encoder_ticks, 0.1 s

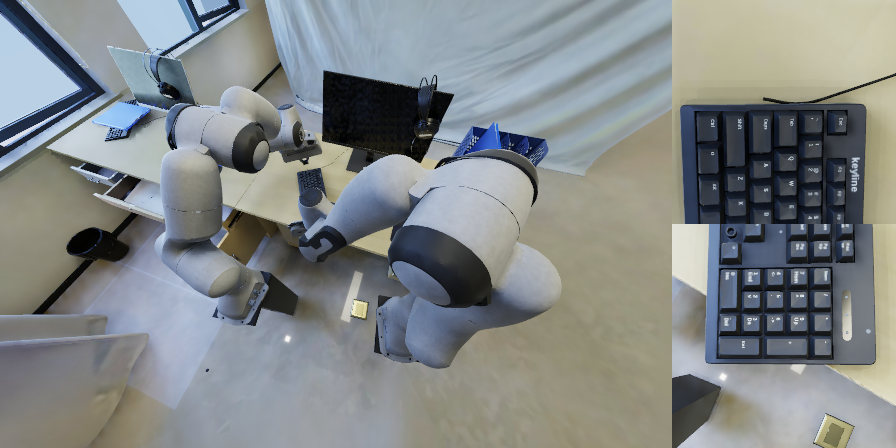R joints 72 7 -14 -149 -3 160 85, 242 60 132, 7 3 -100, 37 -93 0, 0. L joints -22 34 16 -105 -26 135 34, 633 219 123, -3 -16 -99, 37 -92 14, 0. Camera -90 -80 867, 46 9 -88, 19 -98 0
2864,2129,1894,350,2015,3867,3010,0,1799,2440,2228,852,1748,3586,2438,0

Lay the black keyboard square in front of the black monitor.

2865,2137,1892,353,1996,3873,3028,0,1799,2440,2228,852,1748,3586,2438,0
